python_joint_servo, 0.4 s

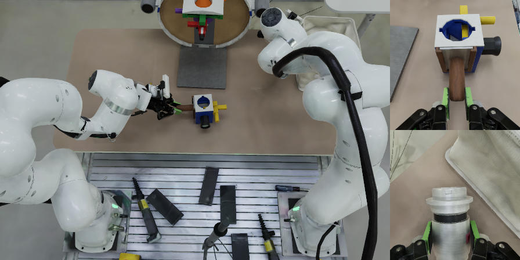R joints 28 21 -15 -114 -31 145 82, 665 -311 32, 35 -32 -88, -68 -73 0, 52. L joints -63 -20 34 -158 -75 153 121, 350 109 70, 8 -74 -67, -99 -10 -1, 24. Camera -245 18 1165, 42 2 -91, 2 -100 -1
right.servo_j([0.482, 0.362, -0.263, -1.984, -0.545, 2.539, 1.436])
right.gripper.move(0.052)
left.servo_j([-1.104, -0.353, 0.588, -2.761, -1.302, 2.668, 2.113])
left.gripper.move(0.024)

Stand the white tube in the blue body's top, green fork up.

right.servo_j([0.485, 0.328, -0.261, -2.003, -0.549, 2.522, 1.435])
right.gripper.move(0.013)
left.gripper.move(0.000)
